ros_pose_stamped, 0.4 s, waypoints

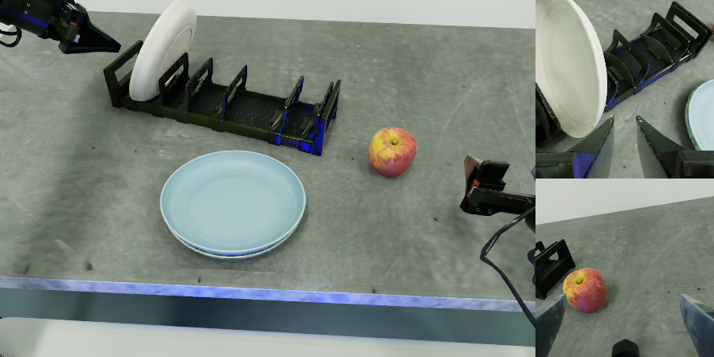R 237 -271 128, 96 13 -25, 8 -98 -20, 88. L 395 242 183, 43 -64 -64, -78 -62 10, 16. Camera -150 2 474, 71 2 -70, 5 -100 2
right_pose: {position: {x: 0.2374, y: -0.2705, z: 0.1281}, orientation: {x: -0.789, y: 0.028, z: -0.605, w: 0.102}}
right_gripper: {position: 0.0878}
left_pose: {position: {x: 0.3950, y: 0.2417, z: 0.1825}, orientation: {x: 0.823, y: -0.375, z: 0.363, w: 0.225}}
left_gripper: {position: 0.0159}

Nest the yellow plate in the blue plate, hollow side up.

right_pose: {position: {x: 0.2374, y: -0.2706, z: 0.1279}, orientation: {x: -0.789, y: 0.028, z: -0.605, w: 0.102}}
left_pose: {position: {x: 0.4127, y: 0.2555, z: 0.1918}, orientation: {x: 0.804, y: -0.369, z: 0.386, w: 0.260}}
left_gripper: {position: 0.0168}
